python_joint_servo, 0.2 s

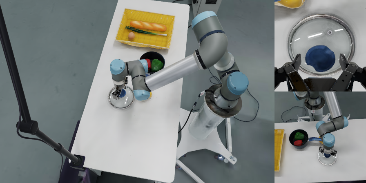R joints 140 -122 -91 -57 90 -141, 519 416 52, 0 0 -100, -21 98 0, 82. Camera 36 826 1266, 30 -35 -89, -76 -64 0
arm.servo_j([2.448, -2.131, -1.594, -0.988, 1.569, -2.468])
arm.gripper.move(0.082)

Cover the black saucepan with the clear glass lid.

arm.servo_j([2.447, -2.137, -1.602, -0.973, 1.569, -2.469])
arm.gripper.move(0.042)
